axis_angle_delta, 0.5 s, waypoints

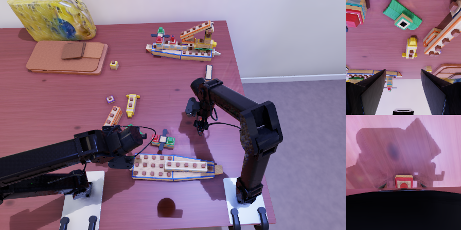R 305 -157 24, -1 0 -100, 96 -28 -1, 61. L 197 142 165, 71 0 -71, -1 100 0, 49. Camera -110 -43 851, 47 2 -88, 4 -100 0

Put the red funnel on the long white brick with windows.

right position: 0.2 0.1 -1.0; rotation: 0.26 -0.91 -0.32 0.4; gripper: 5.7
left position: 0.0 0.0 0.0; gripper: 5.0
